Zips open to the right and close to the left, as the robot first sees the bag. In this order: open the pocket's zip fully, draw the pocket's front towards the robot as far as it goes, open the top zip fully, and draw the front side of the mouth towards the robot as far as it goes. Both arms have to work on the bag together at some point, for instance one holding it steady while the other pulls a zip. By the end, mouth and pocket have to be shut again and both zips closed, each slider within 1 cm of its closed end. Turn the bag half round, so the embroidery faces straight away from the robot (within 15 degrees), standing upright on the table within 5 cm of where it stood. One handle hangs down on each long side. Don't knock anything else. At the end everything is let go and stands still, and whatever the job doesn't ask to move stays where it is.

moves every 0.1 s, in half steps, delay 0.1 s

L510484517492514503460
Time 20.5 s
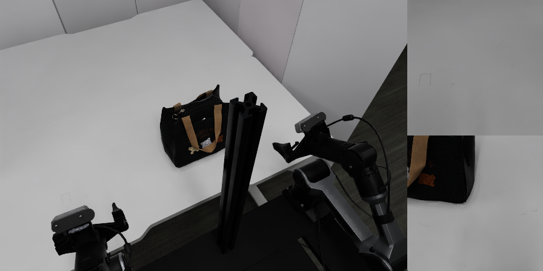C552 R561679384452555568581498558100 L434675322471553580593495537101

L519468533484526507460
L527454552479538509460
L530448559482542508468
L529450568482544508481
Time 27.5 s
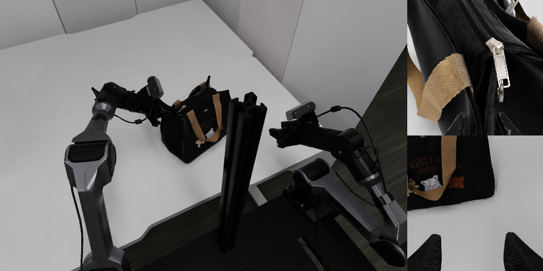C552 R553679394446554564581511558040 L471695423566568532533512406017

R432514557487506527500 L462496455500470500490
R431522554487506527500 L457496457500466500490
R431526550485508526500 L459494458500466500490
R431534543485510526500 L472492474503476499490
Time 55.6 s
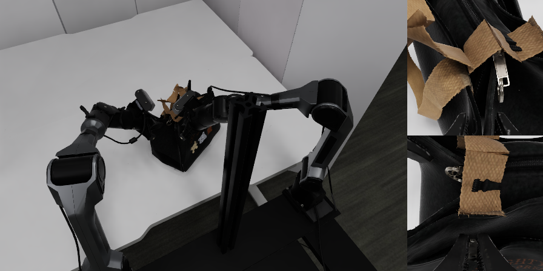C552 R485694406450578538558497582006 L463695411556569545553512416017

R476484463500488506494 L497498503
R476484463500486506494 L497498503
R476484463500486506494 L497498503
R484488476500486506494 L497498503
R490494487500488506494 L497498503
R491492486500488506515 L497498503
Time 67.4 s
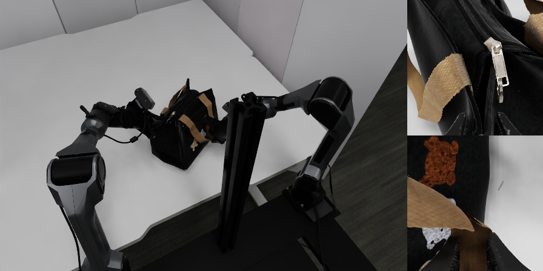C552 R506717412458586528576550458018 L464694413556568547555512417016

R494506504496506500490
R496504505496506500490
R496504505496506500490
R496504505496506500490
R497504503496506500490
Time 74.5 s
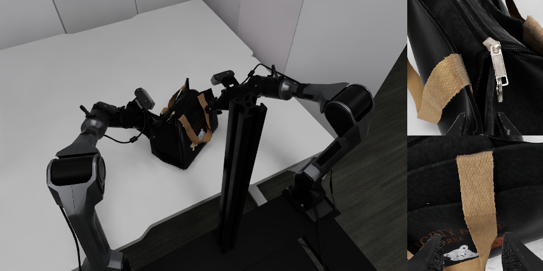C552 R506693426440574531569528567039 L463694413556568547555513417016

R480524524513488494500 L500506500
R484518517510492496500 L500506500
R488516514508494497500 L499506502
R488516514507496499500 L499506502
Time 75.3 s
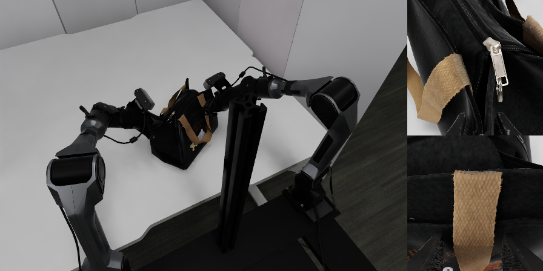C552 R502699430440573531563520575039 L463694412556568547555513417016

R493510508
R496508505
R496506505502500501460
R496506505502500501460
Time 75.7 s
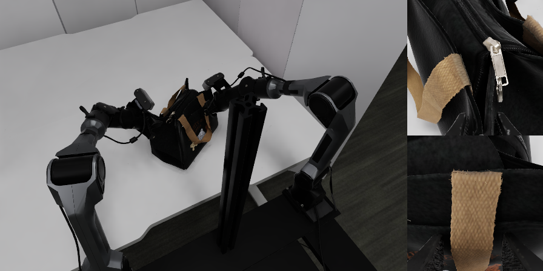C552 R501699431440573532562519576032 L463694413556568547555512417016

R496508505501500498476
R499506504501502498483
R499506502501502498483
R499506502500502500483
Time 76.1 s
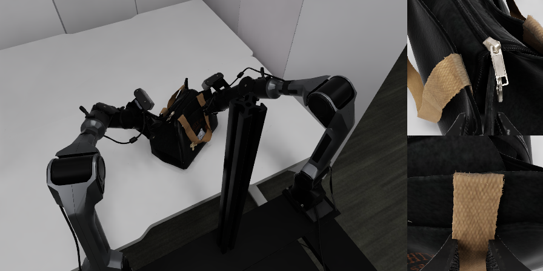C552 R501699431439573532562518576018 L463695413556568548555513418016

R502504501 L503498497
R502504501 L503498497
R502504501 L503498497
R502504501 L503498497
R502504501 L503498497
L503498497
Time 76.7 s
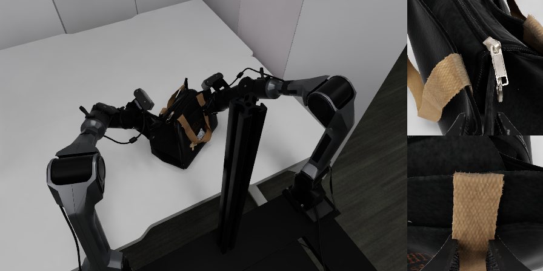C552 R500700431440573533562518576018 L462695413555568548555513418016

R503504499 L503498497
L503498497
L503498497
L503498497
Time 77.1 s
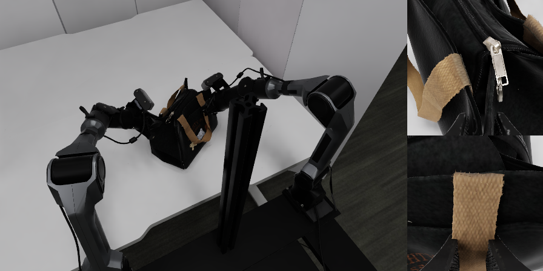C552 R500700431439573533562518576018 L462695413555568548555513418016

L503498497
L503498497
L503498497
L503498497
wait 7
L503500499500500500514
L503500499500500500513
L502498501500500500509
L495502507
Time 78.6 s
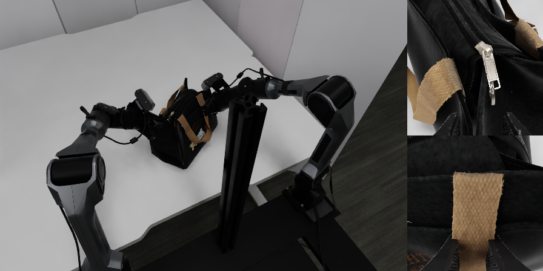C552 R500700431439572533562517576018 L464695412556568547554513417028

L493502506
L494502504
L485486494
L475468481
L479454477497492501500
L484448476494486500500
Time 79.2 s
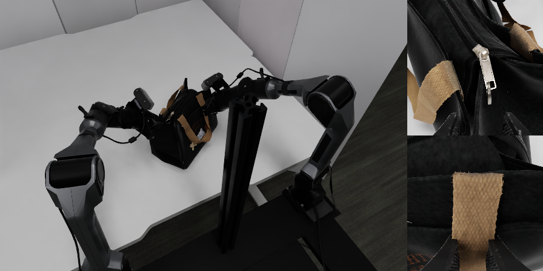C552 R500700431439572533562517576018 L463691410556568547554512417028

L497460486487472501500
L510468496480464501500
L519480507480458501472
L512484520486458503472
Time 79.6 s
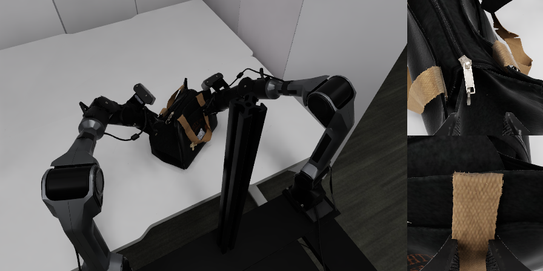C552 R500700431439572533562517576018 L466686406552573545563503422021

L505486526492462503487
L497486525499474504500
L494490526501480503500
L495492528504480501500
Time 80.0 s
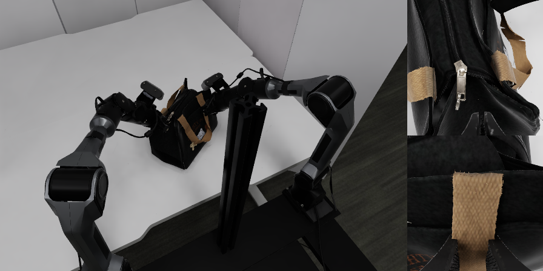C552 R500700431439572533562517576018 L469685406543578545574498433000

L496496531502480501500
L498500532501478503500
L498502532499480502500
L493502527502484501500
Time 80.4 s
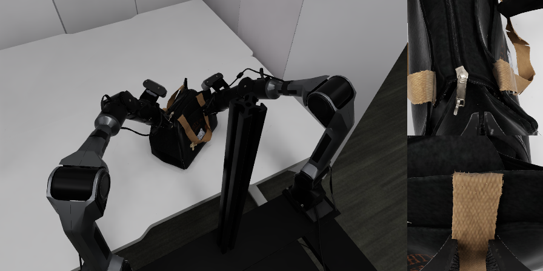C552 R500700431439572533562517576018 L471685407539580546579496439000

L490500526506490502500
L489498523506492500500
L489496523508494501500
L489496523508494501500
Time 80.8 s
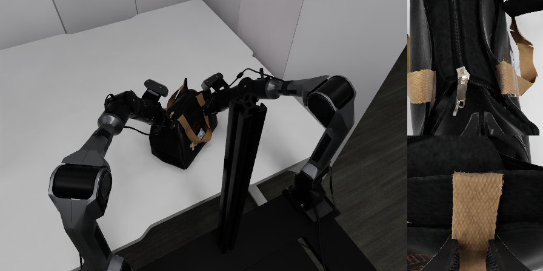C552 R500700431439572533562517576018 L471686407537581545581495442000

L489496523508494501500
L490498520506496500500
L493498512
L493498506
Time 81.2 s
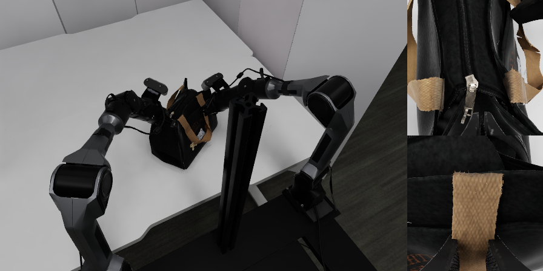C552 R500700431439572533562517576018 L471686409536580548582497443000

L495498502
hold
hold
hold
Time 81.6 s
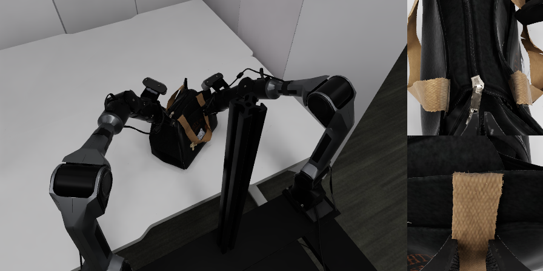C552 R500700431439572533562517576018 L470686410536580549583497444000

hold
L505508509
L509516516
L512524524
L516526526
L522522526
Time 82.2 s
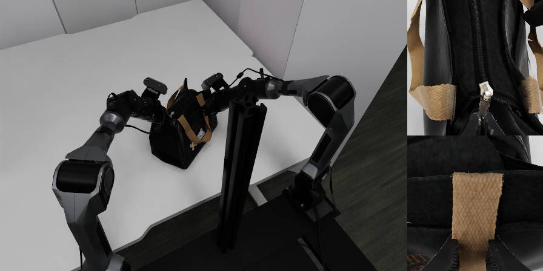C552 R500700431439572533562517576018 L470688413535580549583498444000

L527518524
L530518523
L530518523
L532518522
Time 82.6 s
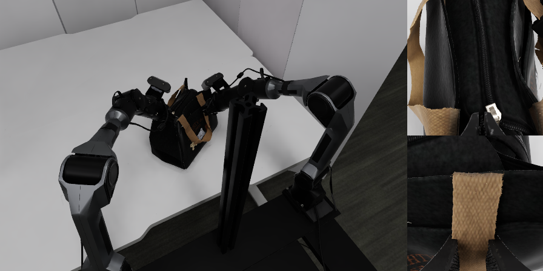C552 R501700431440572533563518576018 L472691418535579550583498444000

L530516521
L531514514
L528516511
L523518507493502501500
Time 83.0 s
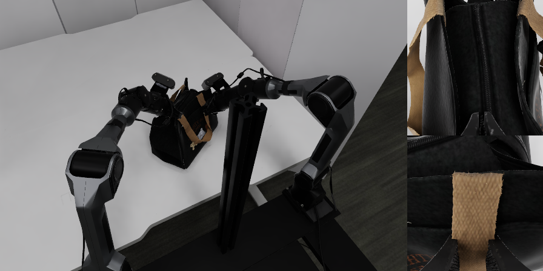C552 R501700431440572533563518576018 L475691423536578552583499444000

L520518504493502501500
L519518501493502501500
L519520501491504501500
L516520498491504501500
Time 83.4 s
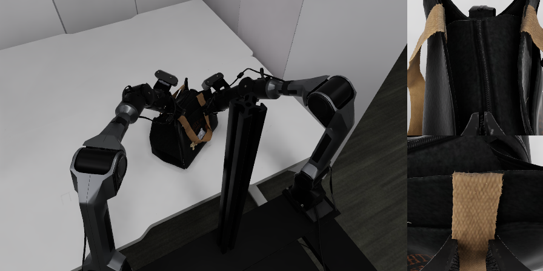C552 R501700431440572533563518576018 L477691426535577553584499445000

L514520493490504503500
L512520487490502503500
L512520486491502501500
L510520485491504501500
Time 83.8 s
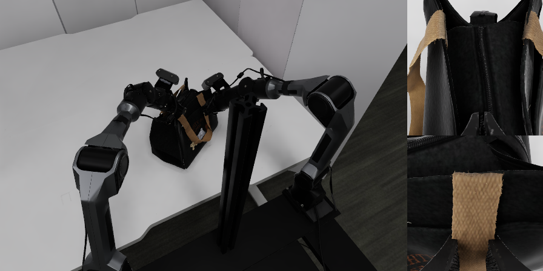C552 R501700431440572533563518576018 L477691427535578552584499445000

L510520485493504501500
L510518485493504501500
L510516487493502501500
L504514489493502501500
